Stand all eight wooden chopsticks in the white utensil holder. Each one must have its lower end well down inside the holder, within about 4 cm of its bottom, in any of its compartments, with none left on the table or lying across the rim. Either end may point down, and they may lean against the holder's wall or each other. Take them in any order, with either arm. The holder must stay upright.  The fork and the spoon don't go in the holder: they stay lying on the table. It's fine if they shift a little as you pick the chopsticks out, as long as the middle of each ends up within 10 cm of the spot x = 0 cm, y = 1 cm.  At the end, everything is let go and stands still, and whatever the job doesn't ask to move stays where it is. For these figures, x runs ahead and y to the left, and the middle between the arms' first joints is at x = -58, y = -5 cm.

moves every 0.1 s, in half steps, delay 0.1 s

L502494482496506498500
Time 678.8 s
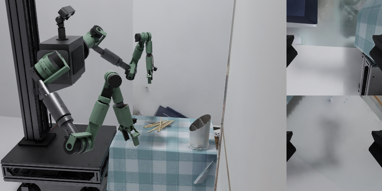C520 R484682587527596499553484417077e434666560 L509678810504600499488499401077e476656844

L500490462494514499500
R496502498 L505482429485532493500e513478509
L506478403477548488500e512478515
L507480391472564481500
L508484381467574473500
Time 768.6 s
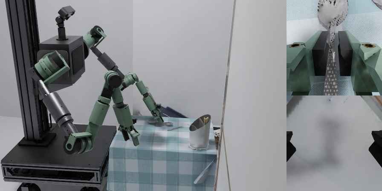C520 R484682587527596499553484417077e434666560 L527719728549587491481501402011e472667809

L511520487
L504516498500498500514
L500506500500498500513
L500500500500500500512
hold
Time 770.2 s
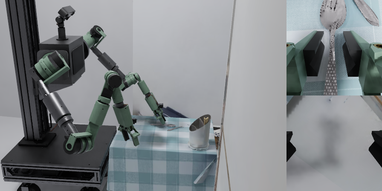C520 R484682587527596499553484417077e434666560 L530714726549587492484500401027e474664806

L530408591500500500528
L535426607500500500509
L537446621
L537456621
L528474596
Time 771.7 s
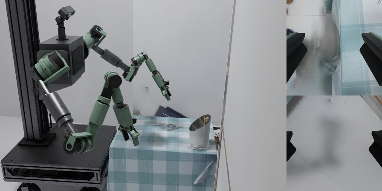C520 R484682587527596499553484417077e434666560 L541691764550587493484501401060e479655835

hold
hold
hold
hold
hold
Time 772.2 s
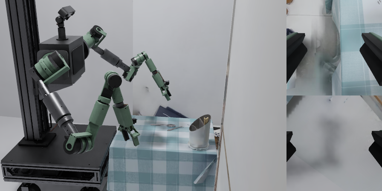C520 R484682587527596499553484417077e434666560 L541691764549587493484501401060e479655835

hold
hold
hold
hold
hold
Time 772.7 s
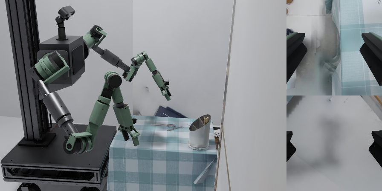C520 R484682587527596499553484417077e434666560 L541691764549587493484501401060e479655835

done
